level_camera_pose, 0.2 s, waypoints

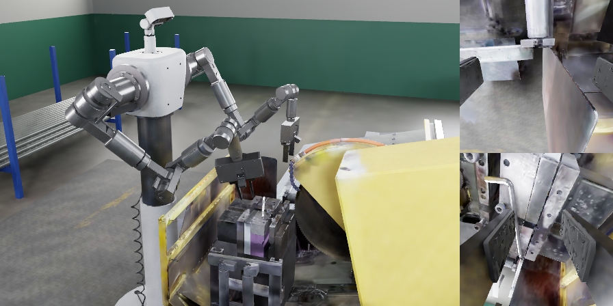R 64 764 1640, 22 94 28, -98 20 7, 37. L 277 790 2122, -2 100 -1, -38 -2 -93, 94. Camera 868, 0 34 94, 100 0 0
R516691660522594528402520507037 L569698781498600499462498407094

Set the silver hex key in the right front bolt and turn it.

R523696672524592532404517523028
